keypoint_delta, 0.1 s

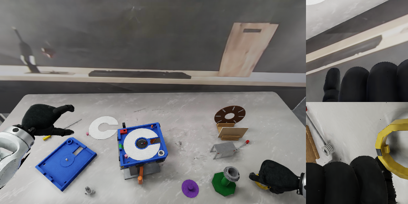R 454 689 264, 9 99 7, 70 -1 -71, 55, tips -15 -113 191, 1 -183 200, 2 -129 114, 45 -151 89, 21 -128 75. L -322 486 391, 36 85 38, -16 -34 92, 68, tips -51 114 210, -45 192 197, -16 130 115, -2 131 104, 11 127 97. Camera 711, 0 70 72, 100 -1 0

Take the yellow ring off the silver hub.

R500503500509500490492500508t499500500i500500500 L500500500499498504501501496t500500500i501499500
